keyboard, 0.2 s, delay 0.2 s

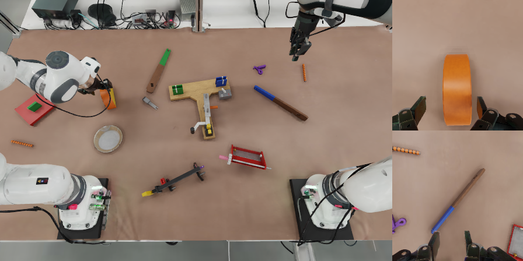R 402 657 583, 4 96 -28, 5 -28 -96, 35. L -488 845 531, -9 96 26, 95 1 30, 72. Camera 934, -1 94 35, 100 1 0

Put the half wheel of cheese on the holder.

L> f7 w2
